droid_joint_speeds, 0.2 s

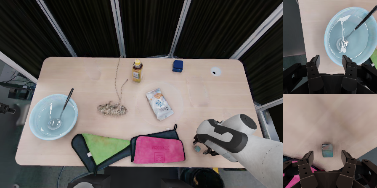R joints -29 4 8 -161 11 146 -34, 274 -341 44, -25 22 -94, -68 -74 1, 58. L joints 31 6 17 -120 -13 115 10, 367 605 230, -1 -25 -97, -1 -97 25, 48. Camera 215 -20 912, 37 2 -93, 6 -100 1

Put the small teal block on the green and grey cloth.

[0.01, 0.08, 0.00, -0.02, 0.02, 0.10, -0.01, 0.31, 0.00, 0.00, 0.00, 0.00, 0.00, 0.00, 0.00, 0.43]
